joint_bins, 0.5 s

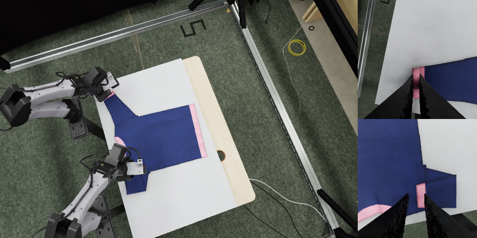R joints 49 82 46 -44 18 61, 204 -93 54, 33 -9 -94, -23 -97 1, 32. L joints 22 62 23 -31 2 7, 193 319 18, 32 8 -94, 25 -97 0, 11. Camera 383 -209 1218, 8 23 -97, 94 -33 0

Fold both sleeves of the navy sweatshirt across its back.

124 135 119 145 127 124 87 128 128 128 128 128 128 0
